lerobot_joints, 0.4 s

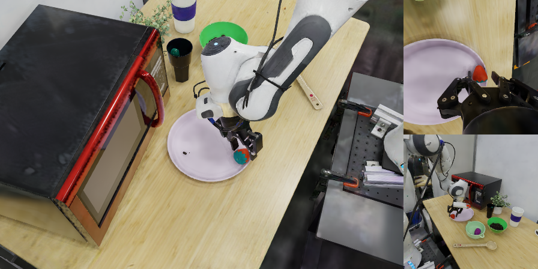R joints 7 22 10 -132 12 138 -62, 419 168 34, -32 11 -94, -87 37 34, 63. Camera 339 714 972, 19 -50 -84, -94 -35 0
{"j1.pos": 6.6, "j2.pos": 21.6, "j3.pos": 10.3, "j4.pos": -131.8, "j5.pos": 12.1, "j6.pos": 138.2, "j7.pos": -62.0, "grip.pos": 72}

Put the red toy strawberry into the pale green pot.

{"j1.pos": 6.4, "j2.pos": 23.4, "j3.pos": 10.7, "j4.pos": -130.9, "j5.pos": 13.6, "j6.pos": 139.3, "j7.pos": -62.4, "grip.pos": 71}
